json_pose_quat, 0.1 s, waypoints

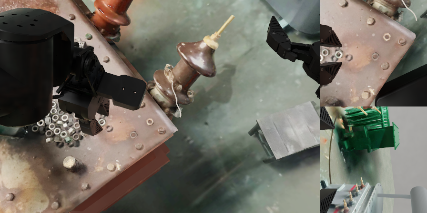R 594 -245 140, 96 12 -26, 13 -99 2, 108. L 436 192 27, 0 0 -100, -91 42 1, 31. Camera 215 80 670, 35 -4 -94, -11 -99 0
{"right": {"position": [0.594, -0.245, 0.140], "rotation": [0.034, -0.791, -0.059, -0.608], "gripper": 0.108}, "left": {"position": [0.436, 0.192, 0.027], "rotation": [0.001, 0.538, -0.843, -0.003], "gripper": 0.031}}

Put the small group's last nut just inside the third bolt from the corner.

{"left": {"position": [0.437, 0.192, 0.015], "rotation": [0.000, 0.537, -0.844, -0.003]}}
